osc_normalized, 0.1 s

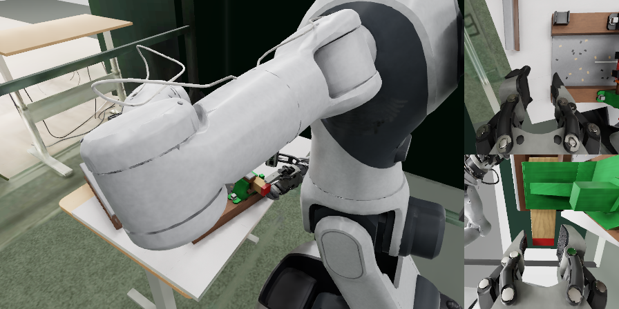R 157 61 92, 45 89 0, 1 0 -100, 47. L 392 286 216, 48 -13 -87, -26 -97 0, 29. Camera -114 660 698, 44 -67 -60, -83 -55 0

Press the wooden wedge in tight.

[0.000, 0.001, -0.002, 0.000, 0.000, 0.000, 0.21, 0.000, 0.000, 0.000, 0.000, 0.000, 0.000, 0.52]
